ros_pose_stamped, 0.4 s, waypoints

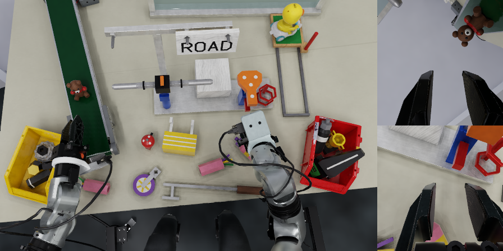R 361 -141 74, 79 12 -60, 28 -94 19, 31. L 345 266 160, 99 2 -16, -13 71 -70, 28. Camera 138 14 821, 28 0 -96, -2 -100 0
right_pose: {position: {x: 0.3612, y: -0.1414, z: 0.0743}, orientation: {x: 0.878, y: 0.172, z: 0.447, w: 0.019}}
right_gripper: {position: 0.0309}
left_pose: {position: {x: 0.3445, y: 0.2664, z: 0.1597}, orientation: {x: -0.298, y: 0.702, z: -0.241, w: 0.600}}
left_gripper: {position: 0.0283}

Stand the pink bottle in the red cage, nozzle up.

right_pose: {position: {x: 0.3512, y: -0.1208, z: 0.0625}, orientation: {x: 0.914, y: 0.324, z: 0.245, w: -0.013}}
right_gripper: {position: 0.0412}
left_pose: {position: {x: 0.3444, y: 0.2664, z: 0.1595}, orientation: {x: -0.299, y: 0.701, z: -0.241, w: 0.601}}
left_gripper: {position: 0.0279}
